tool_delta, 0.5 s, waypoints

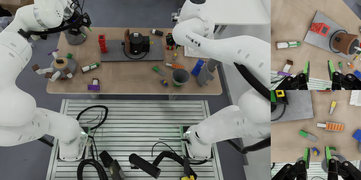R 248 787 659, -4 99 11, 100 4 -1, 32. L -263 708 696, 29 93 22, 78 -37 51, 40. Camera 1009, 2 91 43, 100 -2 0

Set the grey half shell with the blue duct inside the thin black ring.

R436678484495491530499 L500500500500500500499
